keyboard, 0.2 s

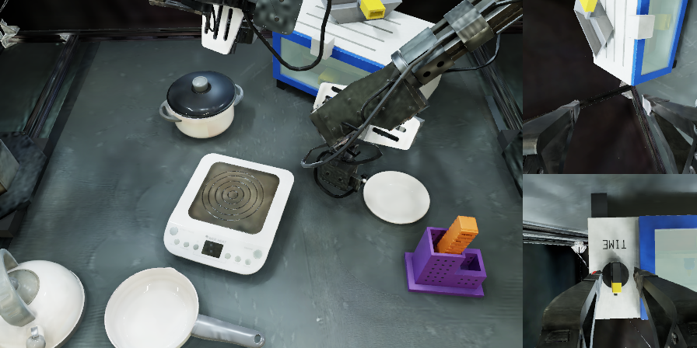R 187 465 520, 51 51 69, -81 0 59, 31. L -1 319 585, 51 51 69, -27 86 -43, 62. Camera 559, -2 77 63, 100 2 0

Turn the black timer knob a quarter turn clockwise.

R> x1 L> a2 r1 s2
